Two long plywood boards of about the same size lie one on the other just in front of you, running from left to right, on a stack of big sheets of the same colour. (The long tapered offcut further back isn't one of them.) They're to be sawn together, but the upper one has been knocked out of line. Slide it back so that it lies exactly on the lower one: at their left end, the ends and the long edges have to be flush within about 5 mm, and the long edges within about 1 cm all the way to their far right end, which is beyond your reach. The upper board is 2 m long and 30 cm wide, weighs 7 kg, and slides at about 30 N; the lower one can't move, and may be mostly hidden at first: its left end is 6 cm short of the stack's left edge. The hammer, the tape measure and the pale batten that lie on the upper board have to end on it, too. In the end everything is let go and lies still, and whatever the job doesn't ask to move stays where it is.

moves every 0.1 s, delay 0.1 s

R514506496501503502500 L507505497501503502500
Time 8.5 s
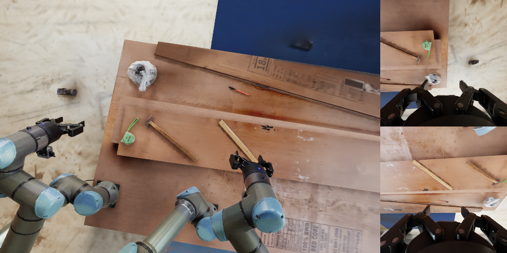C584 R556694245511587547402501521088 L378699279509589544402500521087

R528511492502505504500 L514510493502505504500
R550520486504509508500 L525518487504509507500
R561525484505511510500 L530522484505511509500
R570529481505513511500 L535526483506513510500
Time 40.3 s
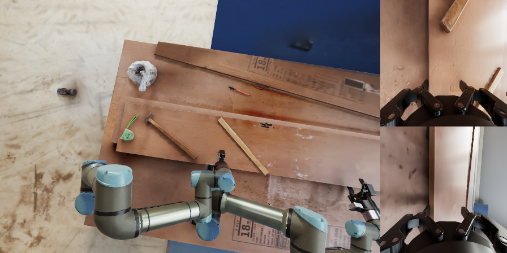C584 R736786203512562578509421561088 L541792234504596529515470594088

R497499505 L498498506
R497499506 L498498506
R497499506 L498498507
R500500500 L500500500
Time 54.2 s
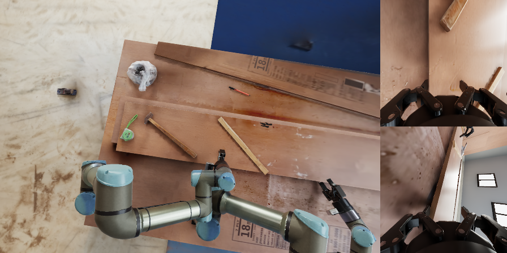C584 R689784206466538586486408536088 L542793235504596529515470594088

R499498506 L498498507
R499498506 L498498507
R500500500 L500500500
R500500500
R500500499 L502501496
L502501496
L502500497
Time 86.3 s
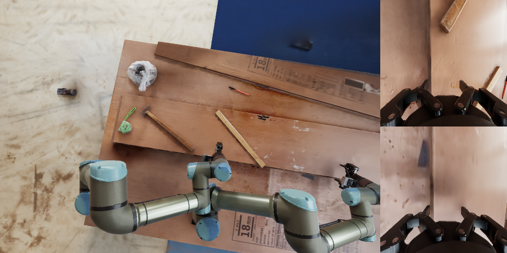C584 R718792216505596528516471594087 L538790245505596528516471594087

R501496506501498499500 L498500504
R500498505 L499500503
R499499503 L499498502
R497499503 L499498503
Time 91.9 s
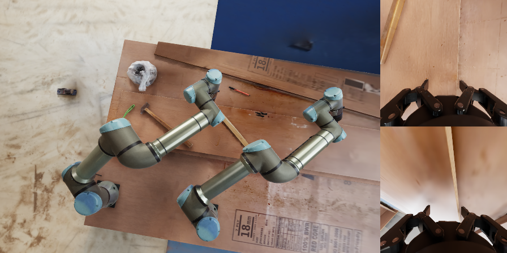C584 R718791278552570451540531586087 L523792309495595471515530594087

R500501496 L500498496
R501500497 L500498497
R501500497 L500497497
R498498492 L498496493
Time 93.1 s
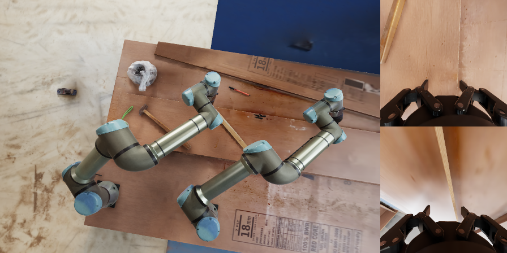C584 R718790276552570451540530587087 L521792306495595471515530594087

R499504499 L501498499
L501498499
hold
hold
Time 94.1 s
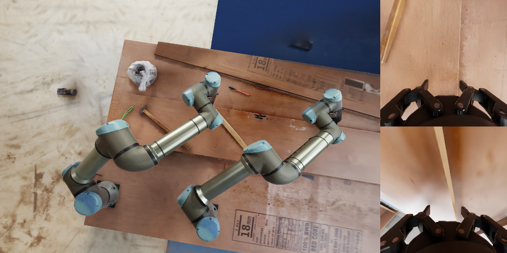C584 R717791276552570451540531586087 L521791305495596471515530594087

R496497492 L498500499
R498498495 L499501499
R499498496500501500500 L499500498
R501497498
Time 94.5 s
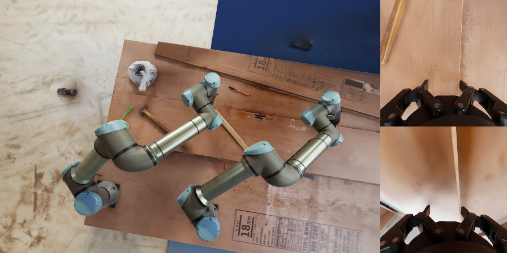C584 R716792273552570451540531586087 L521791305495596471515530594087

R501497498 L500499498
R499496489 L498498490
R497493481 L496495481
R498493483 L496495482
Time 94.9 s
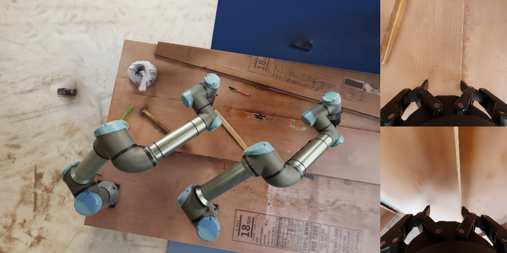C584 R716791272551570451540531586088 L520791303495596471515529595087

R500500500 L500500500
R500500500 L500500500
R504504515
R502501511
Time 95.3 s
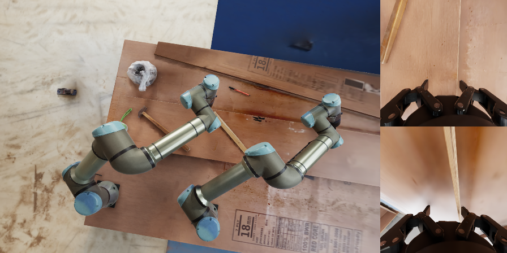C584 R716792271551570451540531586087 L519790302495596471515529594087

R500503503 L500502500
L500502500
hold
hold
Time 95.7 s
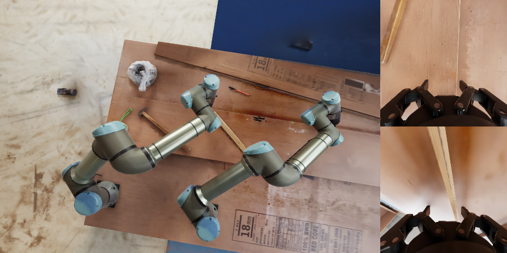C584 R716792273551570451541531586087 L520790302495596471515529594087

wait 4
R499492500501499501500 L500491500501499500500
R498485501503499502500 L500481501502498500500
R495472500505498504500 L499460501503495500500
R493464500506498504500 L498445500503493500500
R489459496506497505500 L485435496503492501500
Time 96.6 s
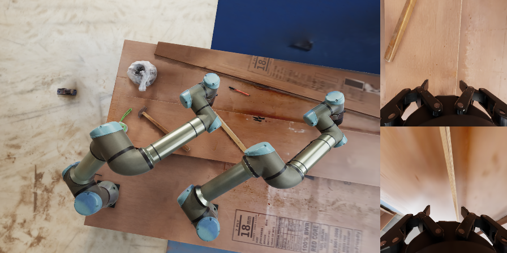C584 R715785273549574455537529588087 L519779303496596473510527596087

R487458495506497505500 L472435492503491501500
R482459491507497506500 L450452485504491501500
R480461490507497505500 L438468482504490500500
R476465486507497505500 L428488478504491501500
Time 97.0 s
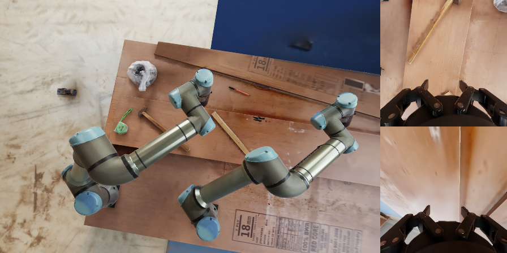C584 R710772271546580462533524591087 L507762299498597476500524597087

R475467484506497505500 L428494479504491500500
R472470481507497505500 L427500478504491501500
R471473481507497505500 L428499478504491500500
R469475480507497505500 L428499478504490501500
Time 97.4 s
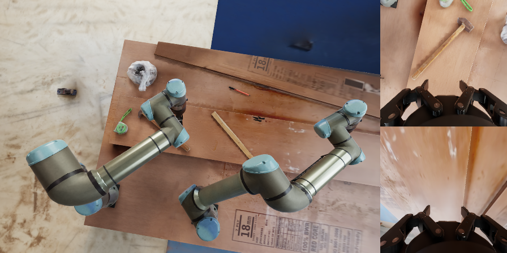C584 R700762265542586471528519594087 L481761291499598481489519598087

R469475480507497506500 L427499478504490500500
R469475479507497505500 L427500478504490501500
R470475479507497505500 L427501477503491501500
R470476479507497505500 L428501478503491501500
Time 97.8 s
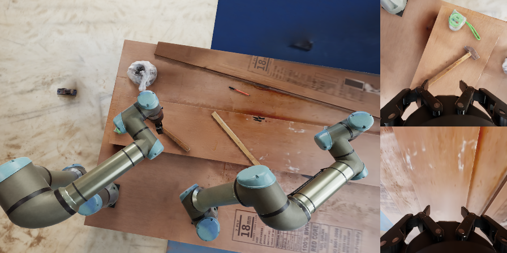C584 R689753257536591480523512596087 L454761283500599485477514596087

R470476479507497506500 L427501478504491500500
R469476479506497505500 L427500478504491500500
R468476479506497505500 L427500477504491501500
R472479482506498505500 L428500478504490501500
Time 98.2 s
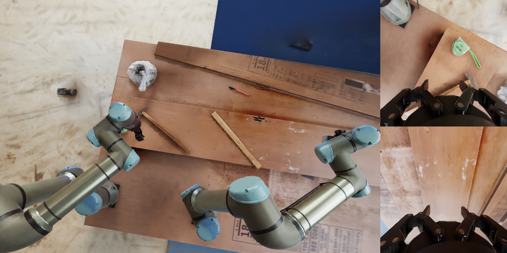C584 R678745249531594489519506598087 L428762274501599490466510593087

R476481484506498505500 L427501477504490501500
R482486488504498503500 L427504478504490501500
R485489490503498502500 L428506478504491501500
R492494496 L434522480504491501500
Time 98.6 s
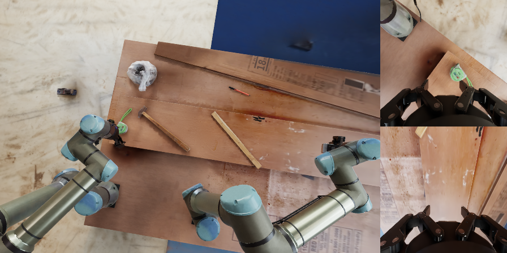C584 R669739243526597496516500599087 L398763265501600495453505588087

R497497498 L441536481503491500500
L460549487503492500500
L475550493503493500500
L491542498502495501500
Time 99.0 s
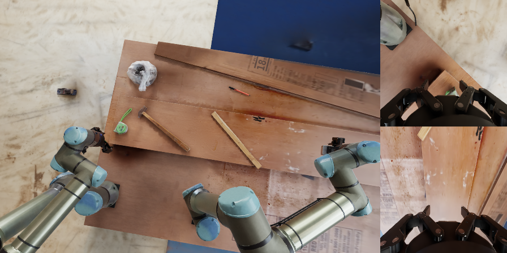C584 R668738243525597496516500599087 L382775261501600499445501584087

L495533499501496501500
L499517499
L499508499
hold
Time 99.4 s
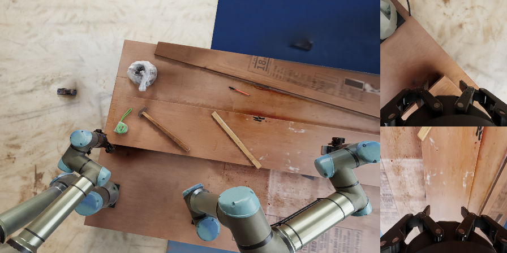C584 R668738243525597496516500599087 L381786260500600500442500581087

hold
L499510501
L498521503
L497529505
L497529505
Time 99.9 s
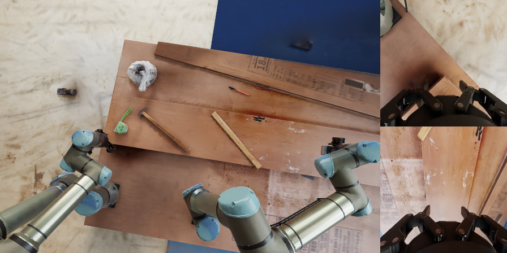C584 R668738243525597496516500599087 L380791261500600500442500581087

L497518504
L497508504
L498500503
L500499503
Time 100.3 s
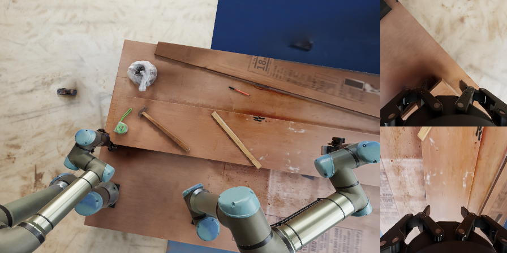C584 R668738243525597496516500599087 L379797262500600500442500581087

L501498502
L501498502
L500498502
L500498502
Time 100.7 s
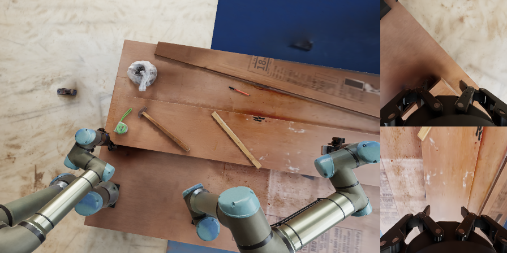C584 R668738243525597496516500599087 L380796263500600500442500581087

L501497503
L501497502
L501498502
L501498502
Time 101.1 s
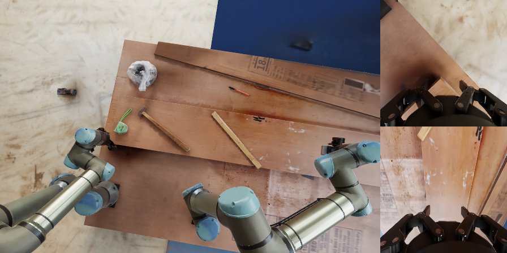C584 R668738243525597496516500599087 L380796263500600500442500581087

L501498502
L501498502
L502498503
L502497503
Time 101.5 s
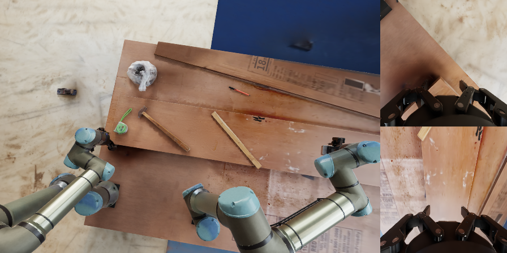C584 R668738243525597496516500599087 L380795264500600500442500581087

L502497504
L503496504
L502497505
L502497504
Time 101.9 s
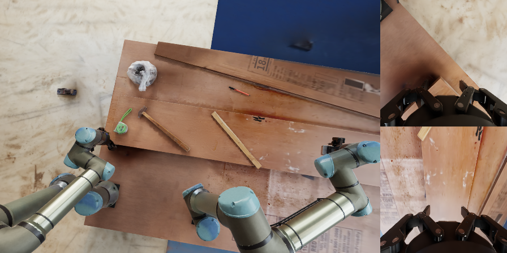C584 R668738243525597496516500599087 L380795263499600499442500581087

L502497504
L502497504
L502497504
L502497504
L502497504
L502497504
L502497504
L502497504
L502497504
L502497504
L502497504
L504496506
L505495509
L505495509
L505496507
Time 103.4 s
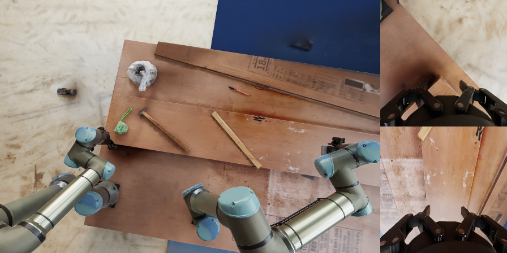C584 R668738243525597496516500599087 L380795264499600499442500581087

L500500500500500500500
L500500500
L499500498
hold
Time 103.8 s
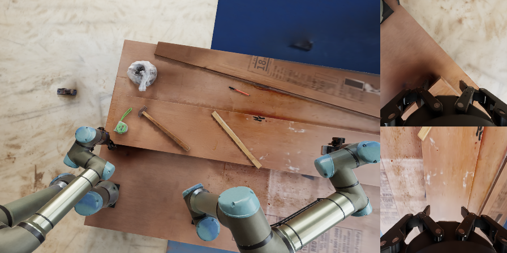C584 R668738243525597496516500599087 L380795264499600499442500581087

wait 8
L500501501
L500503501
L500502502
L500500502
